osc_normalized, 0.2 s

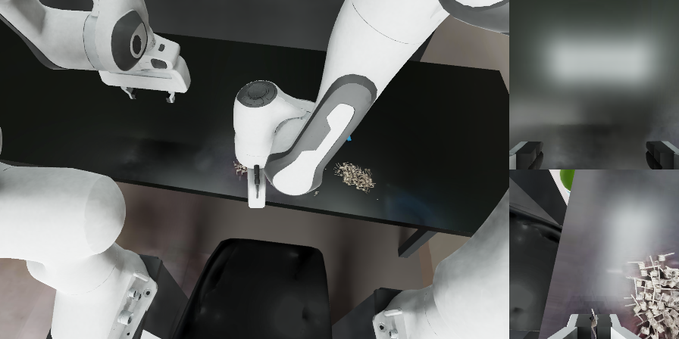R 282 53 23, 0 1 -100, 99 16 0, 4. L 412 323 140, 0 0 -100, 0 -100 0, 78. Camera -139 -1 707, 55 7 -83, 13 -99 0

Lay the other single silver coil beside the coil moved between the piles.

[-0.037, -0.261, 0.025, 0.000, 0.000, 0.000, 1.00, 0.000, 0.000, 0.000, 0.000, 0.000, 0.000, -1.00]
